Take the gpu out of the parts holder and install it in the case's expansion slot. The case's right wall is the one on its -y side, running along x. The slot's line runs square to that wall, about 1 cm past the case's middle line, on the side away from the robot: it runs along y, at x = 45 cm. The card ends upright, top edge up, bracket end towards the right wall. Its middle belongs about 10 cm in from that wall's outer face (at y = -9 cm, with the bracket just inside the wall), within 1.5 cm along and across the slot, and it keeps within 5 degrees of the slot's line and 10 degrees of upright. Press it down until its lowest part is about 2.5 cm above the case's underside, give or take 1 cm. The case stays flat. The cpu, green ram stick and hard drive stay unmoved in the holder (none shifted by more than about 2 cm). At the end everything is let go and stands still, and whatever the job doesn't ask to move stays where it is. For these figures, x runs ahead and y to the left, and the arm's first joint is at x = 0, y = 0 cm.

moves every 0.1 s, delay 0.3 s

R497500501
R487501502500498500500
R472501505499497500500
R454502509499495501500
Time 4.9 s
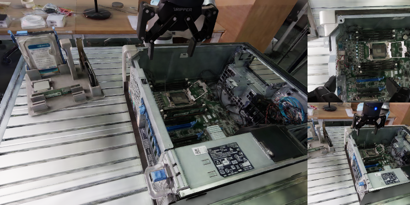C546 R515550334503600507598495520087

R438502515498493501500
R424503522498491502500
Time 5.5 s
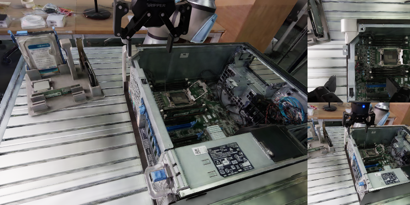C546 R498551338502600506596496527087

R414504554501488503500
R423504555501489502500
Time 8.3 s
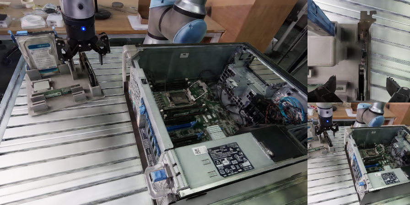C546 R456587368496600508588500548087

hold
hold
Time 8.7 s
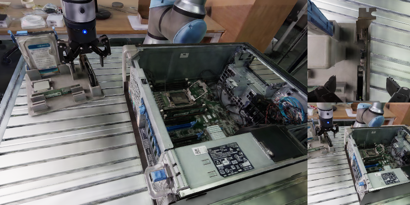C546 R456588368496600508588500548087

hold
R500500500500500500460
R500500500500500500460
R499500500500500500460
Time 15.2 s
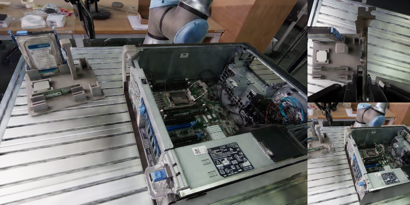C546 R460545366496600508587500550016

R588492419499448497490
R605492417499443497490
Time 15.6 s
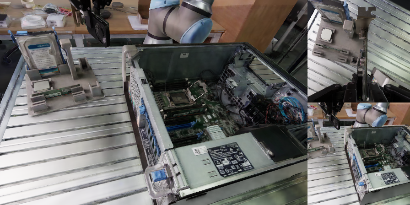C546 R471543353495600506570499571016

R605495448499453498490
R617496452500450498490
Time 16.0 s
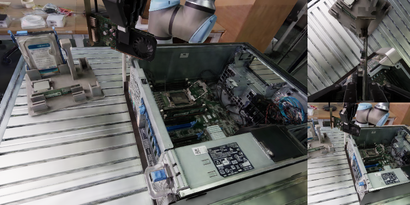C546 R496541334495600503531499595016

R590498479500465498490
R584498484500468498490
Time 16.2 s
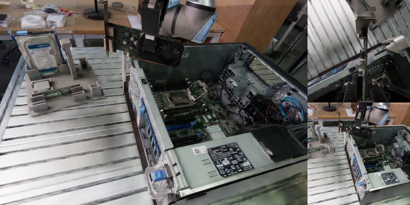C546 R510541328496600501510499599016

R568499489500474499490
R547500493500482499490
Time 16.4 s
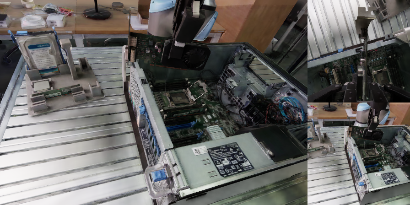C546 R518540325496600501499499600016

R528501496500489500490
R515501498500495500490
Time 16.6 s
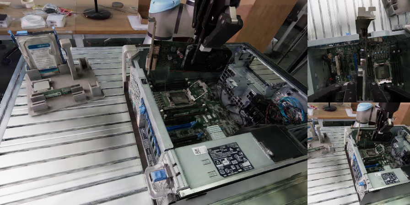C546 R530540323497600500482499598016

R507501499
R504501499
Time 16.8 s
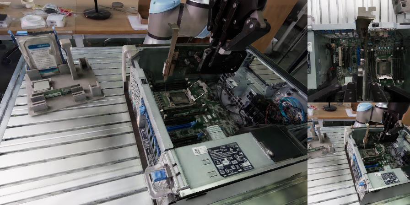C546 R535540322497600500477499597016

R502501499
hold
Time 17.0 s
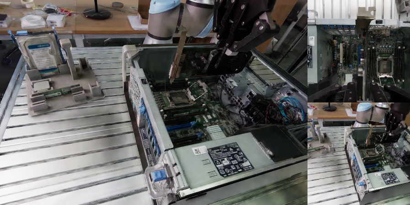C546 R537540322497600500474499597016

hold
hold
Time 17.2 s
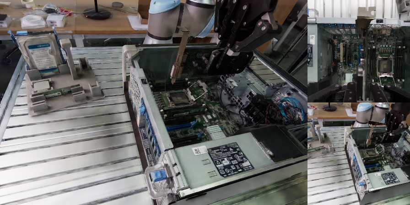C546 R537540322497600500473499596016

hold
hold
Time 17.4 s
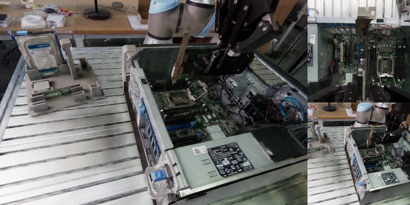C546 R538540321497600500474499596016

R498509498
R496532494
R492563491
R489593491500500499490
R488611496
R489612502
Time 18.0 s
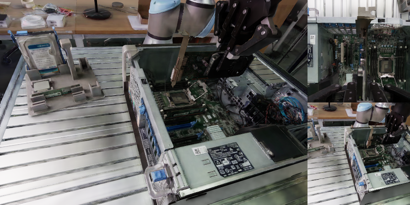C546 R537543321497600500474499596016

R492593507
R495564507
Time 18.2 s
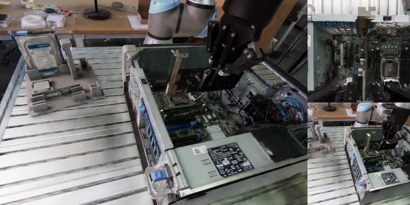C546 R536556319497600500474500596016

R497539506
R498520504
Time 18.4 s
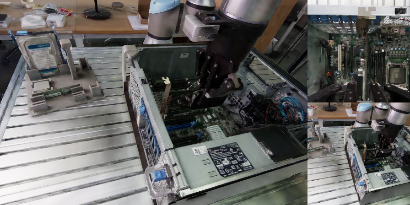C546 R535566319498600500474500596016

R499510503
R499505502
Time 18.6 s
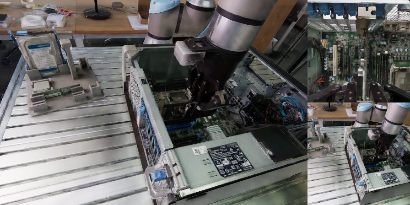C546 R534575320498600500474500596016

R500503502
hold
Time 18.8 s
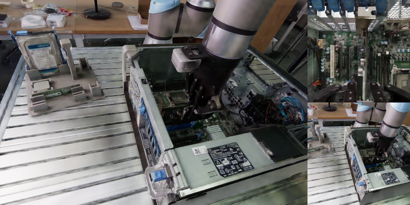C546 R534579320498600500474500596016

hold
hold
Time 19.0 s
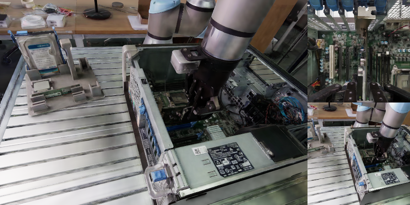C546 R534579320498600500474500596016

hold
hold
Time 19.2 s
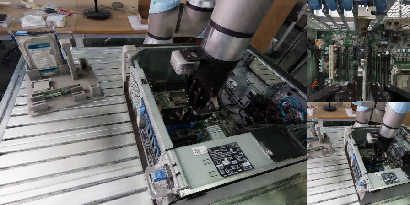C546 R534579321498600500474500596016

hold
R497501499
R494502498
R491503497
R491504497
R492506497
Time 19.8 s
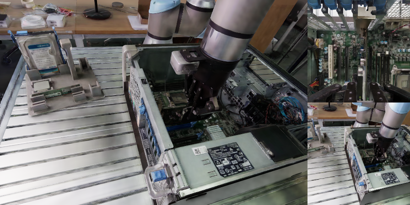C546 R533580321498600500474500596016

R493507498
R495508498
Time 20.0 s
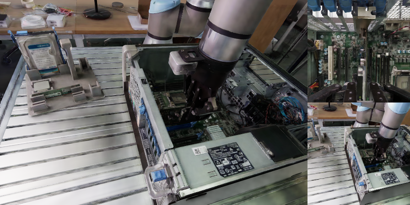C546 R533580320498600500474500596016

R496506499
R498506499
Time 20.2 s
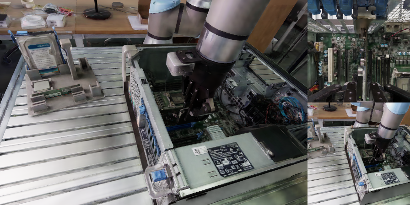C546 R531580320498600500474500596016

R499506500
R499506500
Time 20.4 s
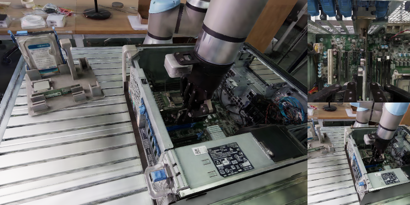C546 R531581320498600500474500596016

R499507500
R500506500
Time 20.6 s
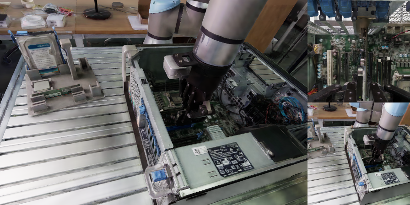C546 R530582320498600500474500596016

R500506500
R500505500
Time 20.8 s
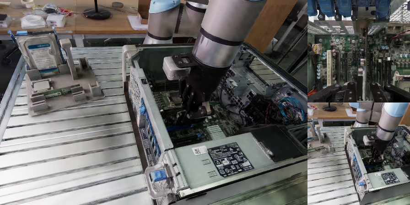C546 R530583320498600500474500596016

R500505500
R500505500
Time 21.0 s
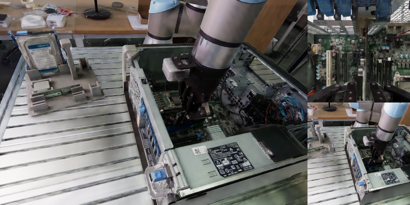C546 R530583320498600500474500596016

R500505500
R500505500
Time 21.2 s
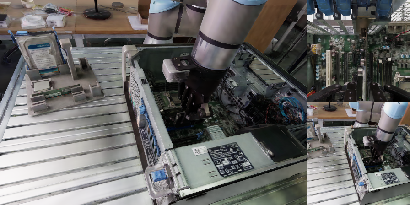C546 R530584320498600500474500596016

R500505500
R500505500
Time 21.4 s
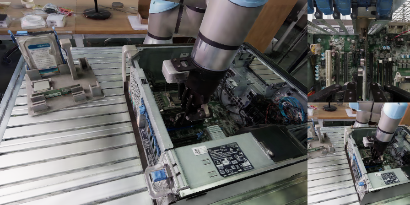C546 R530584320498600500474500596016

R500506500
R500506501
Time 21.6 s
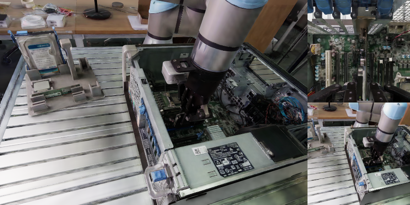C546 R530585320498600500474500596016

R500505501
R500505501
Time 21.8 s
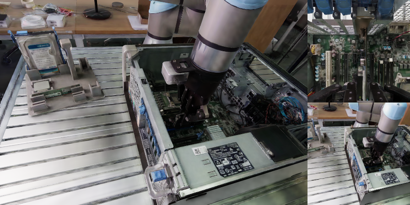C546 R530585320498600499474500596016

R500504501
R500503501
